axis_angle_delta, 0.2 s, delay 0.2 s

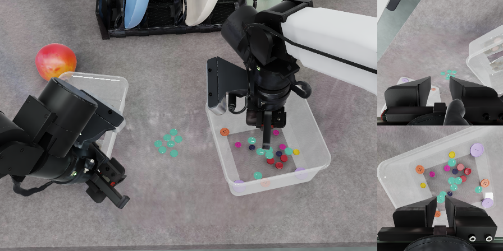R 308 -118 62, 7 -2 -100, -99 13 -7, 13. L 198 121 112, 32 -34 -89, 73 68 0, 29. Camera -116 -11 717, 54 3 -84, 0 -100 -3

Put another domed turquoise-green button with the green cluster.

right position: -0.1 0.1 0.3; rotation: 0.96 0.25 -0.10 0.3; gripper: 0.3
left position: 0.0 0.0 0.0; gripper: 2.9
